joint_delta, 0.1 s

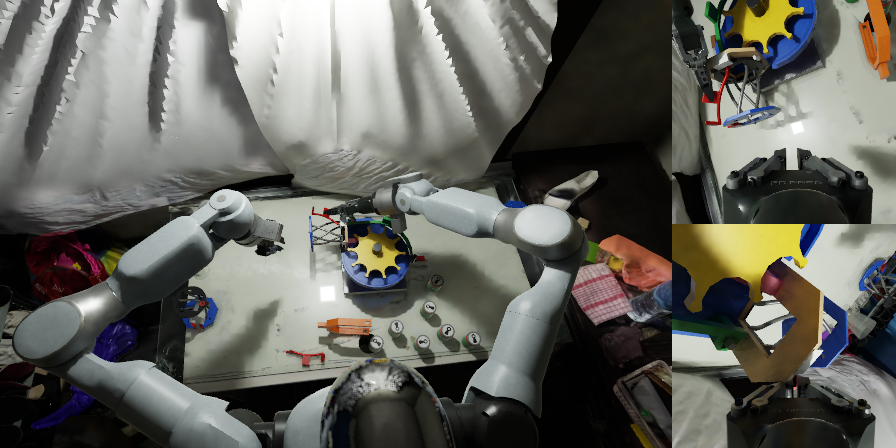R joints -142 -63 76 80 -47 17 23, 596 33 192, 22 79 -57, -58 58 58, 5. L joints -45 -31 80 -108 -24 27 65, 473 161 243, 19 -27 -94, -92 30 -27, 13. Camera 14 46 1230, 46 -3 -89, -8 -100 0

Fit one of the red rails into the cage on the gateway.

R500489499482496524514495 L500500500500500500500499
